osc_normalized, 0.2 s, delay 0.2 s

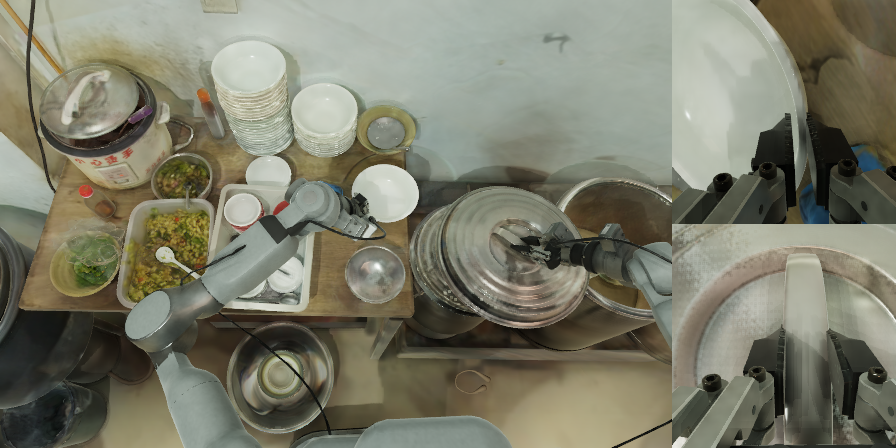R 491 -361 116, 47 52 -72, 74 -68 -1, 24. L 593 1 100, 39 -38 -84, -60 59 -54, 7. Camera 103 88 1095, 42 -1 -91, -3 -100 0

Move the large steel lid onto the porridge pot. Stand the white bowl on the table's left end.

[-0.004, -0.004, 0.021, 0.000, 0.000, 0.000, 1.00, -0.012, 0.009, 0.031, -0.004, -0.001, 0.001, 1.00]
